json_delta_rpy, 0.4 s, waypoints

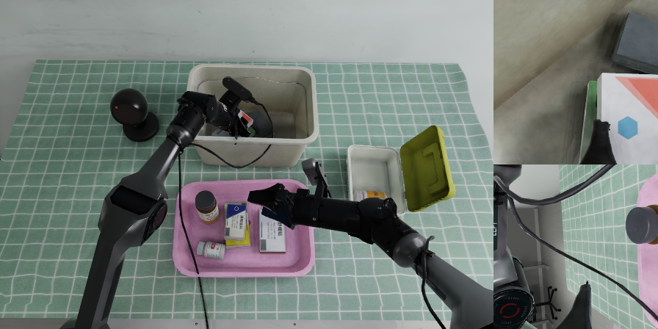R 268 -29 189, 28 88 -38, -2 -39 -92, 70. L 552 27 58, 38 -33 -86, -68 -73 -2, 42. Camera 5 -3 862, 46 0 -89, 0 -100 0

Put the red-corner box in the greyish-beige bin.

{"right": {"position": {"x": 0.3, "y": -0.3, "z": -0.1}, "grip": 0.71}, "left": {"position": {"x": -2.6, "y": -2.8, "z": -10.3}, "rotation": {"roll": -0.8, "pitch": 0.5, "yaw": -0.3}, "grip": 0.37}}
